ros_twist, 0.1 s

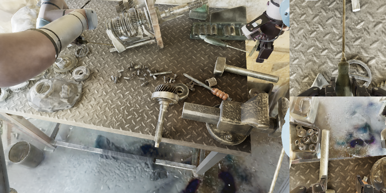R 680 -238 186, -4 -5 -100, -99 11 4, 56. L 779 584 57, 19 4 -98, -97 -17 -19, 31. Camera 78 30 781, 50 17 -85, 21 -98 -7

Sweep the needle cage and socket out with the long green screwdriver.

right_twist: {linear: {x: 0.000, y: 0.000, z: 0.000}, angular: {x: 0.00, y: 0.00, z: 0.00}}
right_gripper: {position: 0.056}
left_twist: {linear: {x: 0.042, y: -0.108, z: -0.035}, angular: {x: -0.17, y: 0.08, z: -0.12}}
left_gripper: {position: 0.000}
